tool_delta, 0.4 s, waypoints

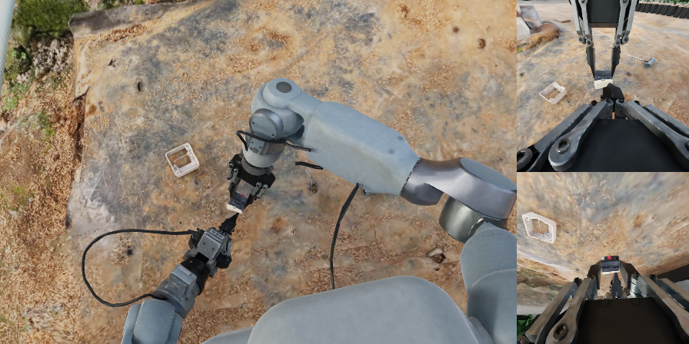R -38 1317 226, -25 88 -40, 84 0 -54, 33. L -45 1315 191, 48 48 74, 84 0 -54, 0. Camera 1447, 0 98 21, 100 0 0

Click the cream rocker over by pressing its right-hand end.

R498500501500500500487 L494493487501500500500
